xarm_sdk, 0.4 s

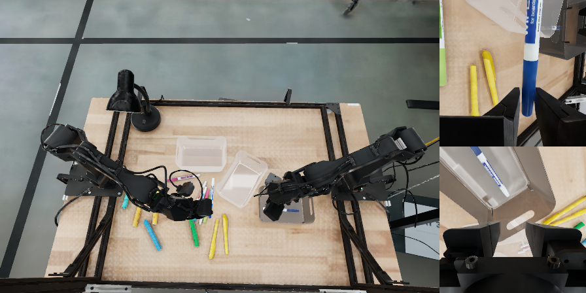R -86 -149 106, 0 38 -93, -83 52 21, 33. L -137 63 132, 1 -74 -67, -9 -67 74, 10. Camera -321 27 1023, 43 0 -90, 2 -100 1
right.set_servo_cartesian([-85.7, -149.2, 105.9, 167.2, 18.2, -126.4])
right.set_gripper_position(354)
left.set_servo_cartesian([-137.0, 62.9, 132.0, 132.1, -4.1, -2.9])
left.set_gripper_position(111)

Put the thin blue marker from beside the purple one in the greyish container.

right.set_servo_cartesian([-92.6, -52.5, 145.9, 135.4, 13.8, -165.5])
right.set_gripper_position(360)
left.set_servo_cartesian([-146.6, 43.7, 154.6, 120.4, -1.1, 0.1])
left.set_gripper_position(0)
